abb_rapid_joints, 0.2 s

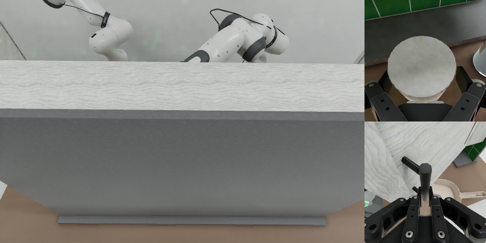R joints 49 -54 -75 -98 -3 82 -87, 375 -696 356, 26 71 -65, 94 -34 0, 16. L joints -38 49 -23 -73 86 142 -91, 623 -226 83, 77 -21 -61, -26 -97 0, 88. Camera 1055 -30 879, -60 0 -80, -1 100 1
T_ROB_R: MoveAbsJ [48.9,-54.1,-74.9,-97.7,-2.7,81.9,-87.4], vmax, fine, tool0;
T_ROB_R: g_MoveTo 15.9;
T_ROB_L: MoveAbsJ [-37.8,48.9,-23.0,-73.5,86.3,142.5,-91.4], vmax, fine, tool0;
T_ROB_L: g_MoveTo 87.6;

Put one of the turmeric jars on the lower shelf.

T_ROB_R: MoveAbsJ [49.7,-54.3,-75.2,-97.4,-2.1,82.0,-87.2], vmax, fine, tool0;
T_ROB_R: g_MoveTo 0.5;
T_ROB_L: MoveAbsJ [-37.7,48.3,-23.0,-74.0,86.3,142.5,-91.7], vmax, fine, tool0;
T_ROB_L: g_MoveTo 87.4;
